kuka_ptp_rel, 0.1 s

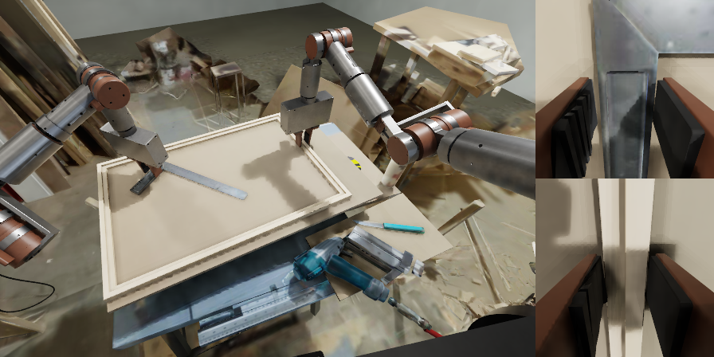R joints -25 84 82 -45 12 109 -1, 749 -235 106, 0 -1 -100, 26 -96 1, 23. L joints -144 -82 133 -75 -41 106 -19, 705 222 105, 6 -5 -100, -58 -82 0, 30. Torso joints 542. Base. Head -11 49. Camera 154 -13 632, 65 -12 -75, -18 -98 0

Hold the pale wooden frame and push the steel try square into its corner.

R: GRIP(16.4)
L: PTP_REL {A1 0.59, A2 0.32, A3 -0.67, A4 -1.08, A5 0.56, A6 0.79, A7 -3.32}
L: GRIP(20.2)
